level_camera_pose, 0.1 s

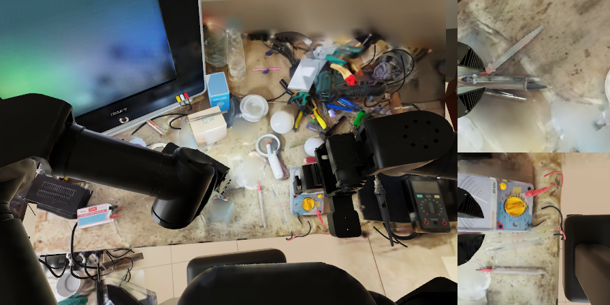R 200 636 124, 0 100 0, -99 0 -10, 19. L -46 717 135, 3 100 -1, 53 -1 85, 19. Camera 777, 0 94 33, 100 0 0
R550659281500600500401500490019 L489679284503600499553499585019

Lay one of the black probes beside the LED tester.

L489686284502600498553500585019
